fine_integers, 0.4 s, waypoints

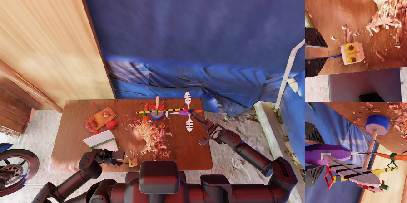R 485 -248 254, 76 61 -23, -2 36 93, 44. L 188 247 89, -1 -26 -97, -100 5 0, 20. Camera 64 8 1268, 45 1 -90, -1 -100 -1
48464,-24759,25427,5914,19431,13362,4387,18759,24725,8935,20264,-21330,2711,2019

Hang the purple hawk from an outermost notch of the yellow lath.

48708,-23380,25297,6745,19136,13816,0,18741,24704,8937,20271,-21320,2717,2028
